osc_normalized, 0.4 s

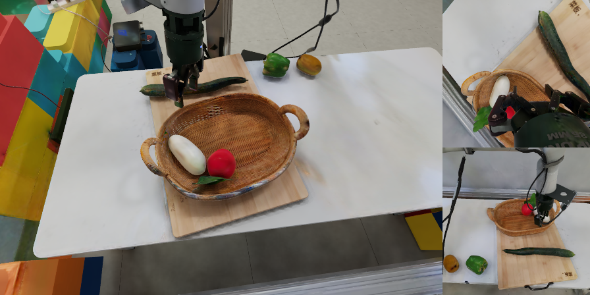R 604 -91 140, 16 -5 -99, -99 5 -16, 72. Camera 909 117 555, -42 -15 -89, -35 94 1

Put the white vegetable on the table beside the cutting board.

[0.209, 0.126, 0.028, 0.002, -0.113, -0.301, -0.77]
